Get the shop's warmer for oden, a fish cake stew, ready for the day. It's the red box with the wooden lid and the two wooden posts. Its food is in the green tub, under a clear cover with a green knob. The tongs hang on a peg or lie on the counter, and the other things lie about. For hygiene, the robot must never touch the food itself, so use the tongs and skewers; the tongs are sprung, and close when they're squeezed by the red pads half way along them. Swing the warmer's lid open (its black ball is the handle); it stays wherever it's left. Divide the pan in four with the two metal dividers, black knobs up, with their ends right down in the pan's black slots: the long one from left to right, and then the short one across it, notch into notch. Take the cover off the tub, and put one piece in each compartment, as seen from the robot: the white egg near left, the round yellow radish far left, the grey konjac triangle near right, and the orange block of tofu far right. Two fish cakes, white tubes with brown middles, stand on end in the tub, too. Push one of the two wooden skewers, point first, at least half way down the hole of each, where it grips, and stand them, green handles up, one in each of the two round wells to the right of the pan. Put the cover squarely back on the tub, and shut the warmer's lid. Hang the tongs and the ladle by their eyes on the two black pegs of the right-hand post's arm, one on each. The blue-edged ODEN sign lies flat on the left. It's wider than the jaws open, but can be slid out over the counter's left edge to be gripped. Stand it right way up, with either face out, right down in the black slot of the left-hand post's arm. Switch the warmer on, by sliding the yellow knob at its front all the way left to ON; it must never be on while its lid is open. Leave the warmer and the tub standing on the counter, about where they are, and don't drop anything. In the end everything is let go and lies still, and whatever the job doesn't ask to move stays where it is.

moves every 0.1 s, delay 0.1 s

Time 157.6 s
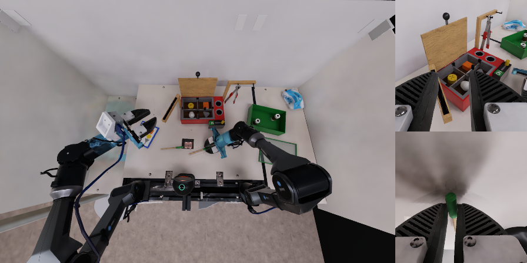C573 R519664276446583485531504405009 L462603298569529566569503427032

R532474519518491497492
R527478517515492497492
R529479517515492496492
R532479518516492495492
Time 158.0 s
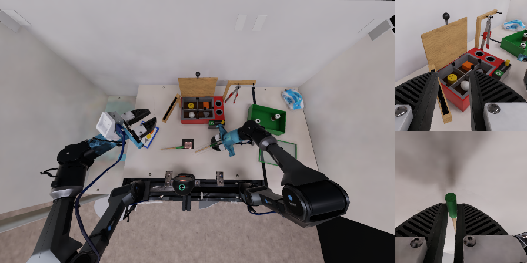C573 R528659281450587495539517409009 L462603298569529566569503427032

R531480518515492495492
R533479519515492494492
R536478519516492493492
R534478518515493494492
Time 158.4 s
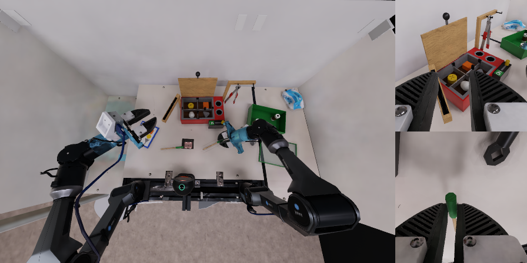C573 R538654285456590505547528416009 L462603298569529566569503427032

R535478518515492493492
R536477519515492492492
R534478518515493492492
R536476518515493492492
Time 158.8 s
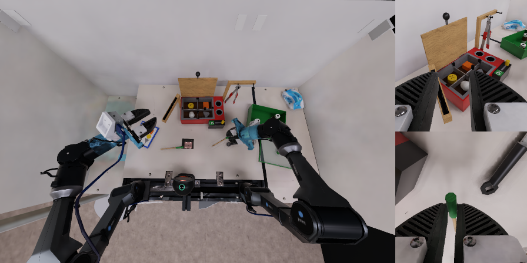C573 R548650290461591514554535423009 L462603298569529566569503427032

R537475519516493491492
R535476518515493491492
R536475518515493490492
R538474518516494490492
